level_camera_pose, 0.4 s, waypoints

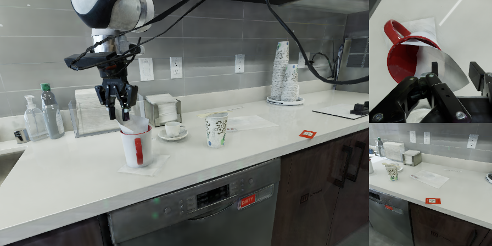R -200 156 570, 0 100 -2, -91 1 41, 45. Camera 302, -1 31 95, 100 4 0
R450539393500600498409501541045

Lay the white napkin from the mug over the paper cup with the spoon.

R453537392500600500408501540013
